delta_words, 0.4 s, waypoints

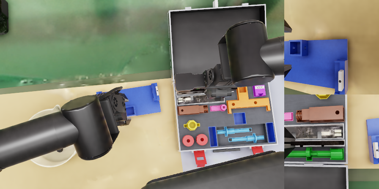R 210 809 142, 0 100 1, -6 -1 100, 3. L -54 826 79, 25 97 4, -15 0 99, 52. Camera 904, 0 99 15, 100 0 0

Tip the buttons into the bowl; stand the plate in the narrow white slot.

R right 1 down 5 tipaway 0 close 3 L right 0 tipaway 0 close 1
